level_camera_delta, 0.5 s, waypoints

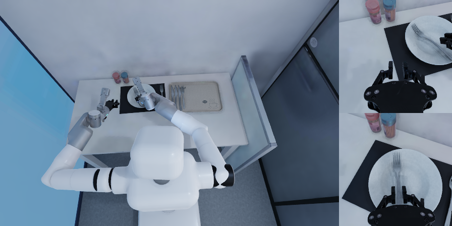R -214 1074 709, -34 71 62, 87 0 49, 15. L -372 1035 643, 14 58 80, 98 0 -17, 20. Camera 1165, -1 88 47, 100 1 0

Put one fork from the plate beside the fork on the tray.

R501542501500499500506 L500500500500500500501
